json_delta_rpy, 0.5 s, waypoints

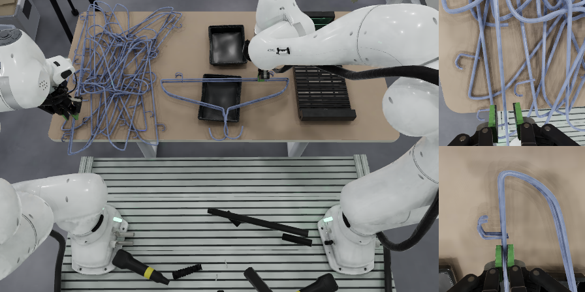R 478 -134 60, 0 -1 -100, -100 -1 0, 4. L 313 492 76, -1 0 -100, 4 -100 0, 20. Camera -192 7 945, 42 0 -91, 0 -100 0

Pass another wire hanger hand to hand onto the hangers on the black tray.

{"right": {"position": {"x": -0.8, "y": -0.4, "z": -5.4}, "rotation": {"roll": 0.2, "pitch": 0.4, "yaw": -0.6}, "grip": 0.25}, "left": {"position": {"x": 1.7, "y": 1.1, "z": -22.8}, "rotation": {"roll": -0.3, "pitch": -0.1, "yaw": -0.6}, "grip": 0.24}}
